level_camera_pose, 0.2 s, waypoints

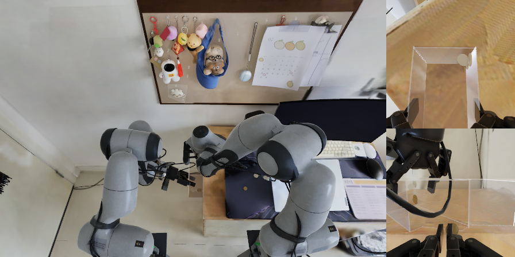R 18 1146 535, 2 100 2, 2 -2 100, 10. L -25 1232 467, 92 29 -28, -2 72 69, 81. Camera 1159, -2 83 56, 100 3 0
R504787384502600502502498600010 L494808367592529472498572569081

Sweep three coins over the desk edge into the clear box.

R502787384502600503503497600010 L494808367592529472498572569042
